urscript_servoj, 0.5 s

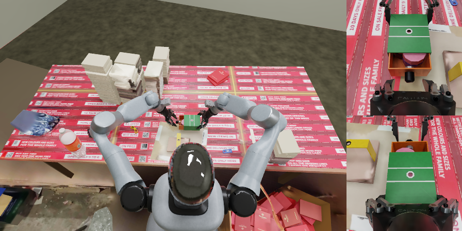R joints -125 -65 61 73 80 1 -49, 560 -86 50, 1 51 -86, 100 -1 0, 92. L joints 138 57 -90 -73 -59 16 52, 563 56 57, -1 -52 -86, -100 1 0, 61. Camera -154 36 1192, 56 3 -83, 3 -100 -2
servoj([-2.1901, -1.1341, 1.0677, 1.2801, 1.3890, 0.0227, -0.8518]) # right
rq_move(22) # right
servoj([2.4091, 0.9906, -1.5688, -1.2786, -1.0322, 0.2752, 0.9139]) # left
rq_move(102) # left

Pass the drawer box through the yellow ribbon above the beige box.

rq_move(125) # right
servoj([2.4157, 1.0325, -1.5824, -1.2793, -1.0523, 0.3068, 0.8874]) # left
rq_move(104) # left
